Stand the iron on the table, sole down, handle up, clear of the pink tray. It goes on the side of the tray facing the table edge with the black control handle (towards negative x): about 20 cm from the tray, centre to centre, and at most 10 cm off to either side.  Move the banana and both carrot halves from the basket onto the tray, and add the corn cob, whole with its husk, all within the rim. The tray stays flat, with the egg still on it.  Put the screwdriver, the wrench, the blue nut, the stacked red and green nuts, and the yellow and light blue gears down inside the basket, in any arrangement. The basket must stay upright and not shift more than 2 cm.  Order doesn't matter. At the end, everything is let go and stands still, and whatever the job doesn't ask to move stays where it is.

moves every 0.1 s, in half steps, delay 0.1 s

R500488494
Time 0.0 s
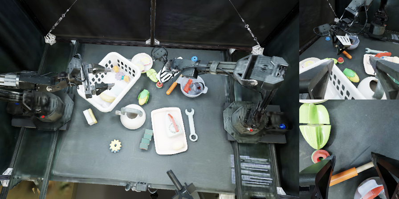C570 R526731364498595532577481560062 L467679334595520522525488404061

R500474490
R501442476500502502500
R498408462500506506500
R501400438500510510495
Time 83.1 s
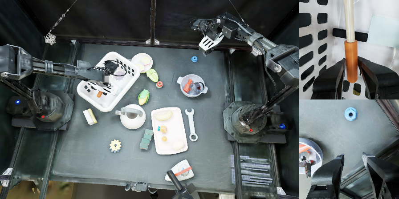C570 R574712384504600501571497570031 L441732341481597515589524460016

L486510497498498506516
L492506498500500504514
L496504498
hold
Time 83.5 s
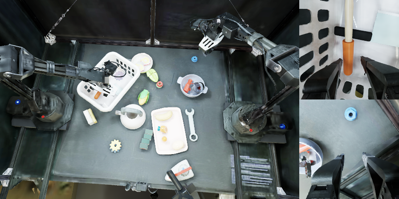C570 R574712384504600501571497570031 L440734341478597514588526461031

hold
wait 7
L500486498
L498474494
L501444486498504498500
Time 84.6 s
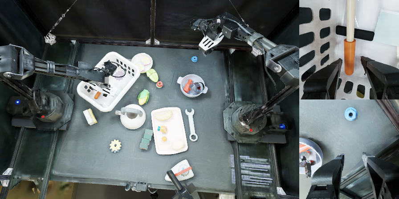C570 R574712384504600501571497570031 L438733340476596514588528461031

L509420478496508494500
L520398465492514490505
L526390455487518489505
L531384440487522487510
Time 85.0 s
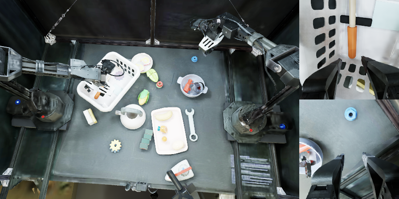C570 R574712384504600501571497570031 L439719335478597511586524454036

L533382434487522487507
L538398418487524487511
L540412408485524487508
L540442406487522487511
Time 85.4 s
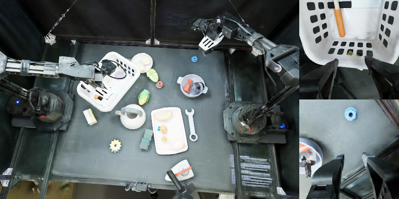C570 R574712384504600501571497570031 L443705325483598507581518444047

L538462410489520486507
L533478426491514488500
L535492428491514488505
L537502426491514488505
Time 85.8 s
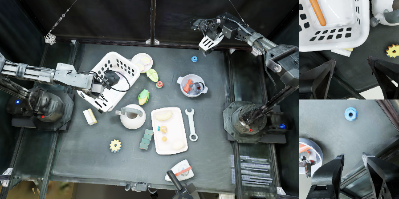C570 R574712384504600501571497570031 L448700309489599503574510434057

L538506422492514490500
L538510420492512490500
L540512418494510490500
L540514418494510492500
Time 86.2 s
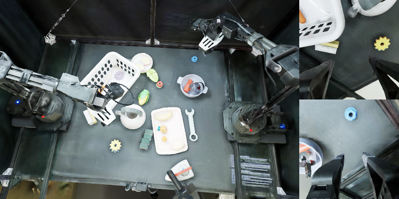C570 R574712384504600501571497570031 L452703298492600500570506429060

L529506443496508494500
L529506443496504494500
L535510434498500494500
L538516422
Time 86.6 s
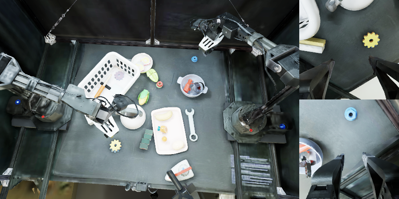C570 R574712384504600501571497570031 L457707287493600499568504427060

L536530424498502494500
L535542434498502496500
L528530457
L521530475496502494500
